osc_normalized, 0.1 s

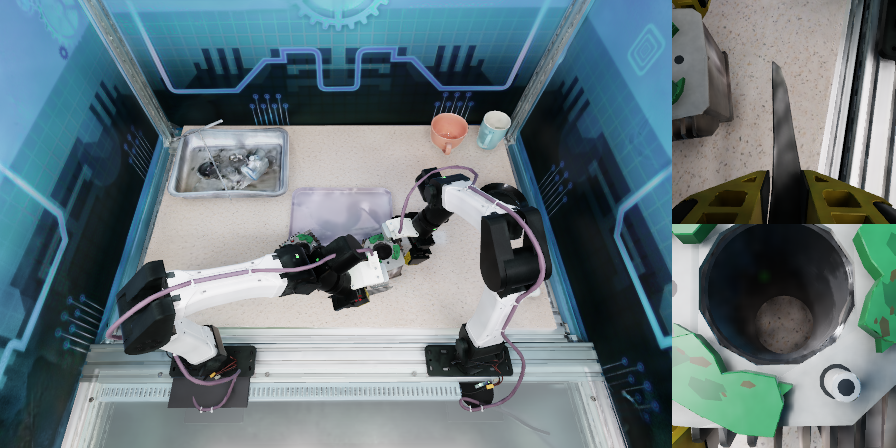R 278 -159 66, -16 47 -87, 95 33 0, 72. L 129 -53 137, 8 -57 -82, -98 -18 3, 17. Camera -169 2 960, 50 1 -86, 0 -100 -1

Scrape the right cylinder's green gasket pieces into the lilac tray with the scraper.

[0.000, 0.000, 0.000, 0.000, 0.000, 0.000, 0.00, 0.074, 0.009, 0.025, 0.062, 0.009, 0.081, 1.00]
